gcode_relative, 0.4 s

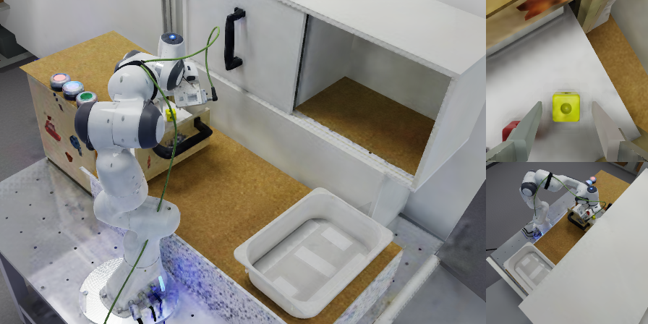R 311 -404 165, 23 -13 -97, -50 -87 0, 59. Camera -920 620 1294, 49 -58 -65, -73 -68 5

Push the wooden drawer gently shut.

G91 G1 X-93.6 Y31.0 Z39.2 A0.1 B-0.2 C8.7 S59.5
